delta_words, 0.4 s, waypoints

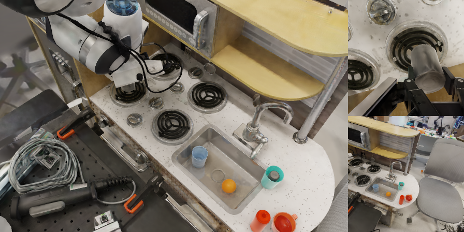R -147 749 677, -11 96 24, -92 -1 -40, 42. Camera 856, 0 82 58, 100 0 0

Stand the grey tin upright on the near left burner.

R left 5 down 28 away 28 cw 1 close 40
